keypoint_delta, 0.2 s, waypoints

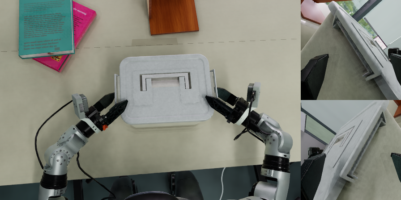R 170 782 242, -80 1 60, 39 76 52, 82. L -86 783 228, 72 -1 69, 45 -75 -48, 78. Camera 918, 0 96 28, 100 0 0

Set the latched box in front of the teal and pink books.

L501500500503495497500501502
